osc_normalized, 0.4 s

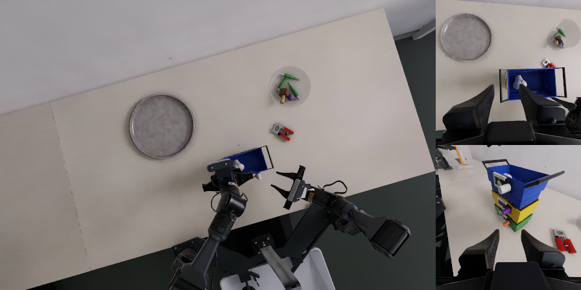R 200 -99 112, 54 68 -50, 79 -62 0, 45. L 288 78 237, 38 -5 -93, -1 -100 5, 49. Camera 339 94 1481, 4 -1 -100, -28 -96 0

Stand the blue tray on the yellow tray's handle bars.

[0.000, 0.000, 0.000, 0.000, 0.000, 0.000, 0.09, 0.064, 0.304, -0.012, -0.076, -0.006, -0.091, -0.02]
